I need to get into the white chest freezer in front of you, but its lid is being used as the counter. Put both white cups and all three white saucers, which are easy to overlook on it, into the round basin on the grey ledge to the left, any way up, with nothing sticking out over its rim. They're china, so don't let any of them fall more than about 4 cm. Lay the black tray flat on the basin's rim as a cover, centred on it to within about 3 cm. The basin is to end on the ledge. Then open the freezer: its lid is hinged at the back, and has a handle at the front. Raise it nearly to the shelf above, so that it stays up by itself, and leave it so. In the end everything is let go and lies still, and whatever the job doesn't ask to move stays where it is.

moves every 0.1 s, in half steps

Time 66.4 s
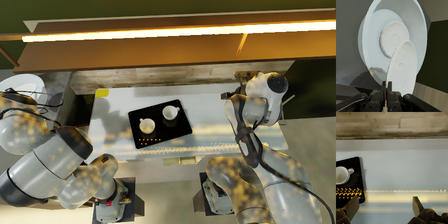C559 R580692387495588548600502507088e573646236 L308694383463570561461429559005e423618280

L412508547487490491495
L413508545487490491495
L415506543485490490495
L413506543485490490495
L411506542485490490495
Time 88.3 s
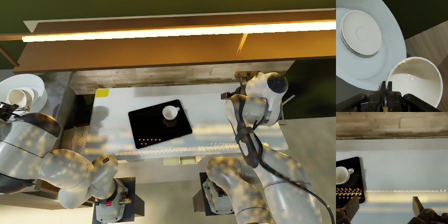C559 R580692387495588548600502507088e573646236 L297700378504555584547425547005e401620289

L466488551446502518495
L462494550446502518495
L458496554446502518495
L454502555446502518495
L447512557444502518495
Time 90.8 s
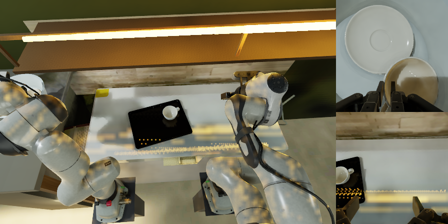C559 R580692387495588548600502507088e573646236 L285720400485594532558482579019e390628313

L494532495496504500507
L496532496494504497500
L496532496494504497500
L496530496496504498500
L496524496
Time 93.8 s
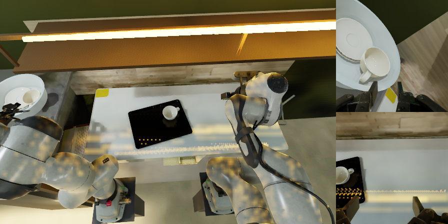C559 R580692387495588548600502507088e573646236 L299700376500541591557425534036e404619286

L539490474521502492500
L539490476521502494500
L536490482517502494500
L534490488511502495500
L529490491507502495500
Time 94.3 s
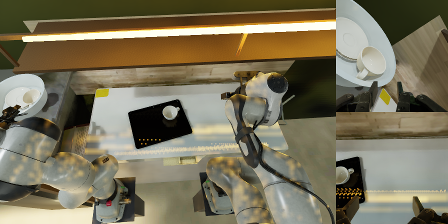C559 R580692387495588548600502507088e573646236 L301699373501533595556421527036e404619284

L529490493507502495500
L529490493507502495500
L527490493506500497500
L523492492
L519492496
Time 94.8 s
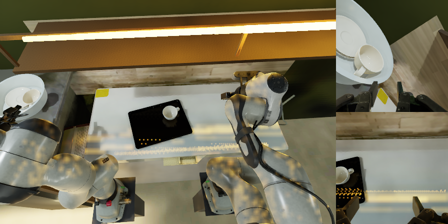C559 R580692387495588548600502507088e573646236 L303699373502531595555420525036e405619283

L512494499
L506498503
L499502506
L497504506
L493506505
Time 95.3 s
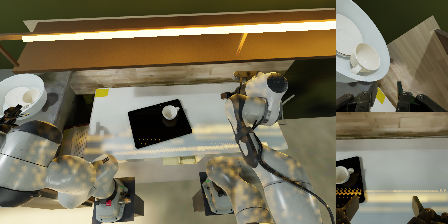C559 R580692387495588548600502507088e573646236 L306698373502529596555419523036e407619281

L492506503
L492506501
L492506499
L492506501
L492506501
L494504501
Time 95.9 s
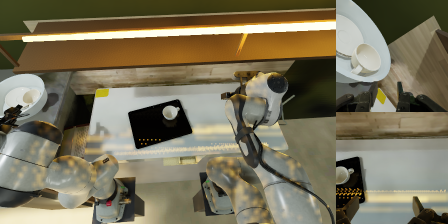C559 R580692387495588548600502507088e573646236 L305698372501529596555420524036e407619282

L496504502
L496504502
L505510513496506502500e493500509
L528528541489516509500e488502521
L567554582481534522500e482502536
L615588625470556535500e478504556
L668620657462580550500e476506576
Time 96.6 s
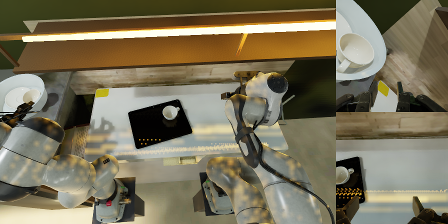C559 R580692387495588548600502507088e573646236 L313703382510534593564426520036e405619284

L714644673461600562500e476510592
L658608620471576547500e480508572
L683616613476588552500e483512579
L724628601483610563500e493516586
L675596570489588549500e497514566
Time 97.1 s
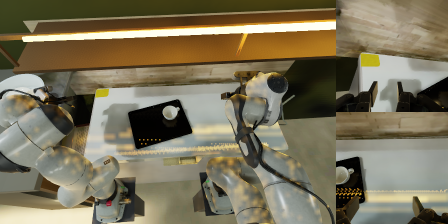C559 R580692387495588548600502507088e573646236 L357728412544561566589459479036e403621301

L721610577494604554500e505518579
L765620563501628561500e518524591
L701592540501602546500e514518570
L740600532509614547500e523524579
L769602509519632546500e533528580
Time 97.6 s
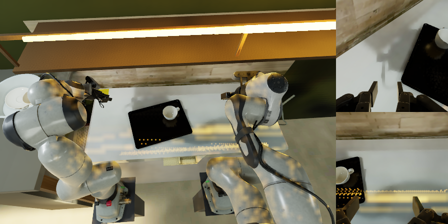C559 R580692387495588548600502507088e573646236 L405747424556577530560487421036e407624315

L699576498516604534500e526522559
L731576485521612530500e535526562
L745574465527624527500e542528561
L772572445534636524500e550532562
L696552457525598515500e535524546
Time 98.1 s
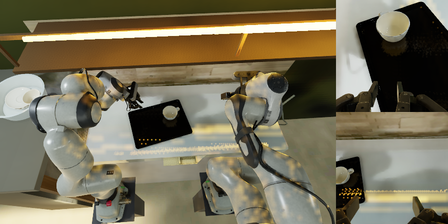C559 R580692387495588548600502507088e573646236 L452760419554584502493507400036e415628325

L678542451523590511500e536524540
L649534446523584507500e529522533
L633526446522578504500e525518527
L599520459516558504500e520514520
L551512477510534503500e509510513
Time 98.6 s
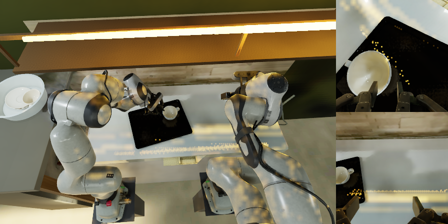C559 R580692387495588548600502507088e573646236 L486766409548587488444520419036e423632331

L511506493506518503500
L488504503504510504500
L483502504502506504500
L484502502
L486502502
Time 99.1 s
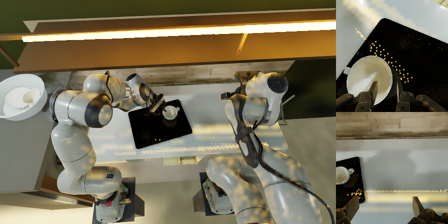C559 R580692387495588548600502507088e573646236 L489767408547588487439522424036e424632331

L488502501
L494500499
hold
L504498496
L504498496
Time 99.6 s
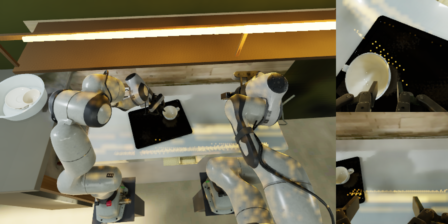C559 R580692387495588548600502507088e573646236 L487767408546588487438521425036e423632332

L502498498
hold
hold
hold
hold
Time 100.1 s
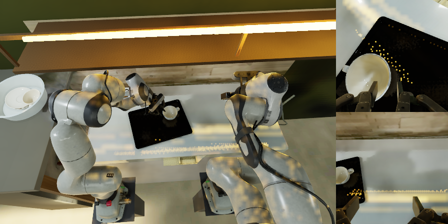C559 R580692387495588548600502507088e573646236 L488767408546588487438521424036e423632332

hold
L515526494
L532550487
L546572483
L539562490
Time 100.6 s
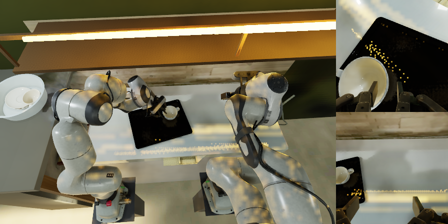C559 R580692387495588548600502507088e573646236 L491772405546587485438520424036e423635335

L531548495
L520530502
L513520507
L513516506
L511512505506498501464
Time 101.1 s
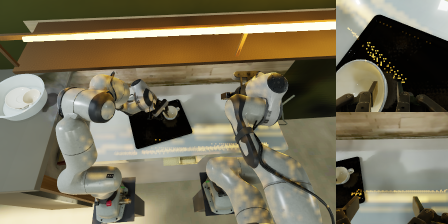C559 R580692387495588548600502507088e573646236 L494778404546587484438519424036e424638339

L510510505506498501464
L508508505504498500465
L508506505504498500480
L506506503504498502492
L504510496504498502493
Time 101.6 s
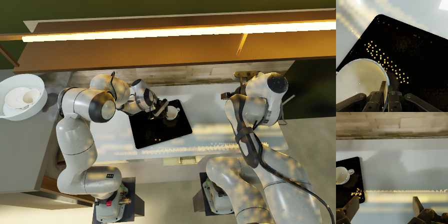C559 R580692387495588548600502507088e573646236 L494777405547587485438520424007e424638339

L504510496504498502493
L502510496
L500510496
L498510496
L496510496
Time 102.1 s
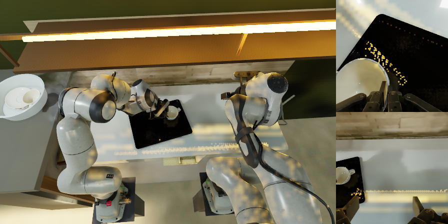C559 R580692387495588548600502507088e573646236 L495778406546588486438521425007e425638338

L490474485
L483438474
L467432450
L452428428
L441428411
L448438426
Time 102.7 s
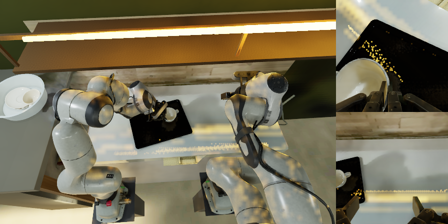C559 R580692387495588548600502507088e573646236 L491773398545588486439519423007e425633331

L444444423
L444448421
L442450419
L451452432
L456452439
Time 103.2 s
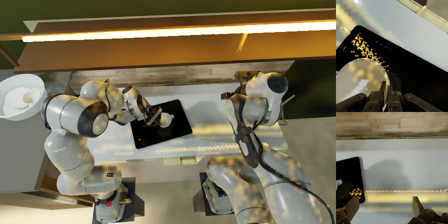C559 R580692387495588548600502507088e573646236 L483771386545588486439519423007e424626320

L462452445504504496493
L467454450502504496493
L471456457502504496493
L474458463504504496493
L479460470504502496493
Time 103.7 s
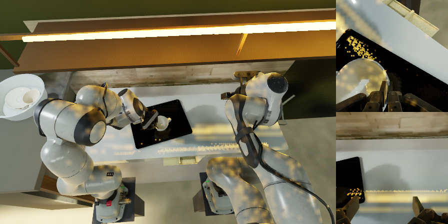C559 R580692387495588548600502507088e573646236 L478769380545588485439518423007e424623313

L481462472504502496493
L483462474504502496493
L485462476505504494493
L485462476505504494493
L486464482505504494493
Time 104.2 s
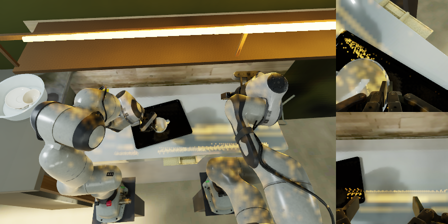C559 R580692387495588548600502507088e573646236 L476768376544588485439518423007e425622309

L489464487505502494493
L493466491505502494493
L495466493504502496493
L495466493504502496493
L497466494504502496493
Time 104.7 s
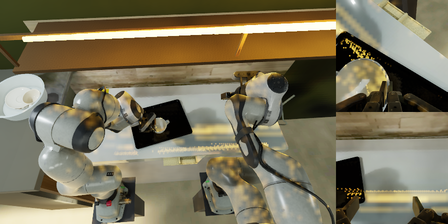C559 R580692387495588548600502507088e573646236 L475767375545588485439518423007e425621308

L494468495504502496493
L494474499
L496482502
L500490504
L502498504
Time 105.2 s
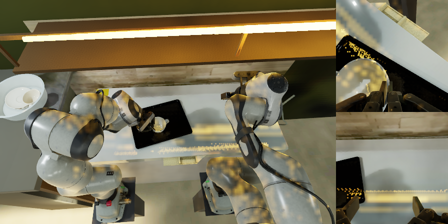C559 R580692387495588548600502507088e573646236 L474763374546588487438521424007e425620302

L504504502
L504506502
L504506502
L504506504
L504506504
L504504504
L504504504
L504504504
L504504504
L504504504
L503502506
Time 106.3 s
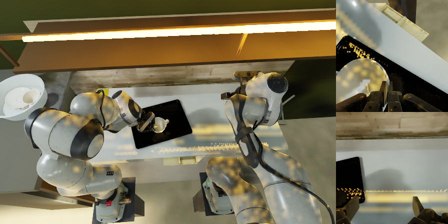C559 R580692387495588548600502507088e573646236 L475763374546588486438520424007e425620302

L501500506
L499500506
L480494520502490500493e496500498
L427474564502464498493e490496485
L340440623504422496493e480492466
